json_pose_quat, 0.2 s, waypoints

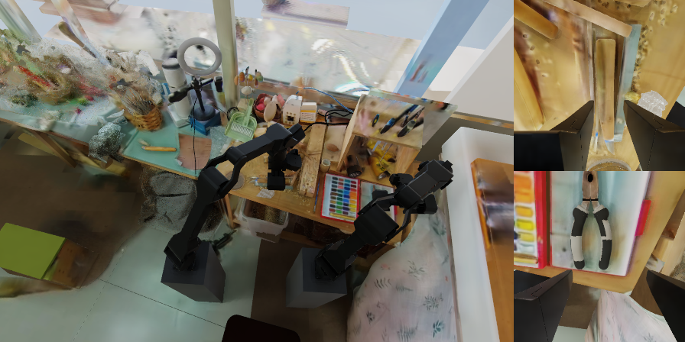R 187 -455 171, 0 1 -100, -2 -100 -1, 69. L 321 -56 130, 0 -1 -100, -100 -2 0, 27. Camera -196 -16 1039, 50 3 -86, 6 -100 0
{"right": {"position": [0.187, -0.455, 0.171], "rotation": [0.005, -1.000, 0.012, -0.002], "gripper": 0.069}, "left": {"position": [0.321, -0.056, 0.130], "rotation": [0.003, 0.714, -0.700, 0.001], "gripper": 0.027}}

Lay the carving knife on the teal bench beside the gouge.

{"right": {"position": [0.187, -0.455, 0.172], "rotation": [0.005, -1.000, 0.013, -0.001]}, "left": {"position": [0.322, -0.056, 0.118], "rotation": [0.007, 0.721, -0.693, 0.000]}}
